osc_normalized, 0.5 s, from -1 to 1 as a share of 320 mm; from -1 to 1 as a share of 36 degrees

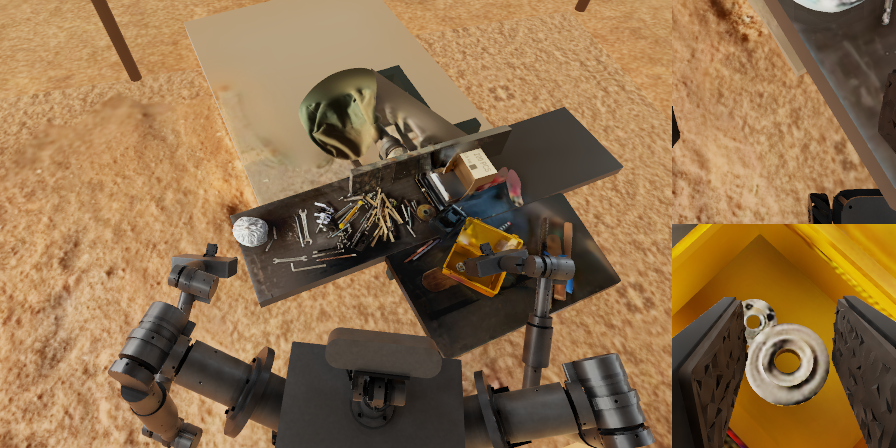R 471 -311 75, 47 19 -86, 36 -93 0, 31. L 365 447 119, 56 1 -83, 2 -100 0, 78. Camera -171 41 1240, 53 6 -85, 11 -99 0

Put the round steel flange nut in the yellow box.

[-0.009, -0.010, -0.013, -0.001, -0.002, -0.014, 0.35, 0.000, 0.000, 0.000, 0.000, 0.000, 0.000, -1.00]
